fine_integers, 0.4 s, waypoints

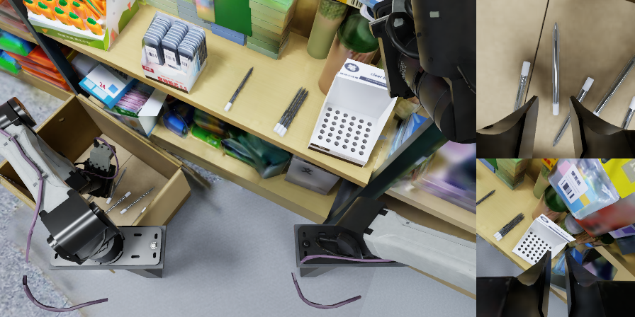R 176 -207 811, 90 -2 -44, 16 -92 37, 15. L 259 389 73, 52 -19 -83, -34 -94 0, 36. Camera -116 -5 1154, 39 -2 -92, -1 -100 1
17625,-20658,81066,24321,4893,15190,1518,25911,38874,7338,28701,-5078,8656,3573

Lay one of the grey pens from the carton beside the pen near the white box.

17749,-20423,81146,24412,4991,15395,1459,25102,38083,6938,28411,-4823,8458,3526
